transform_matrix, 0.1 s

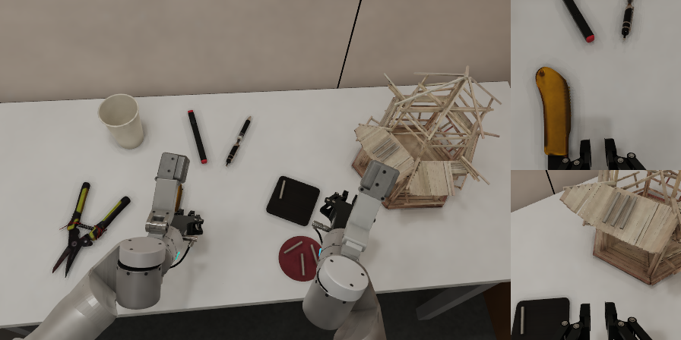R 519 -152 144, 78 -26 -56, -37 -92 -8, 14. L 515 153 72, 64 -8 -77, -12 -99 0, 15. Camera 181 21 870, 48 0 -88, 1 -100 1
right matrix: 0.498 -0.371 0.783 0.519 -0.275 -0.925 -0.264 -0.152 0.822 -0.084 -0.563 0.144; gripper: 0.014
left matrix: 0.760 -0.125 0.638 0.515 -0.098 -0.992 -0.078 0.153 0.642 -0.003 -0.766 0.072; gripper: 0.015

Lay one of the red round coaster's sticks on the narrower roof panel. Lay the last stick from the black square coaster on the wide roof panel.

right matrix: 0.636 -0.124 0.762 0.477 -0.098 -0.992 -0.080 -0.138 0.765 -0.023 -0.643 0.105; gripper: 0.015
left matrix: 0.741 -0.142 0.657 0.529 -0.105 -0.990 -0.095 0.082 0.663 0.001 -0.748 0.068; gripper: 0.014
